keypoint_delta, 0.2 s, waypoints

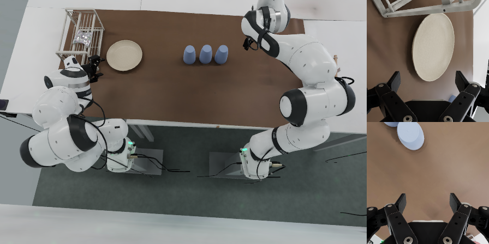R 364 951 735, 4 100 2, 67 -4 74, 78. L -454 1043 654, 38 65 65, 32 -76 57, 87. Camera 1168, 0 95 30, 100 0 0

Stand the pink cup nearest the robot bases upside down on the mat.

R529498470487502520514495503 L500500500502496503499503498
